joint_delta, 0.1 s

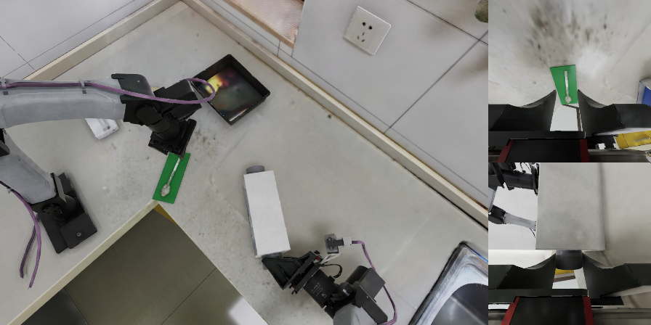R joints 2 132 87 -56 -77 -30, 354 -135 60, -8 97 -23, 36 -18 -91, 52. L joints -10 102 73 -53 -7 -43, 321 246 64, 15 9 -98, 54 -84 1, 46. Camera 284 -114 725, 24 30 -92, 79 -61 0

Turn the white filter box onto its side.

R500506510484508480522 L500500500500500500499
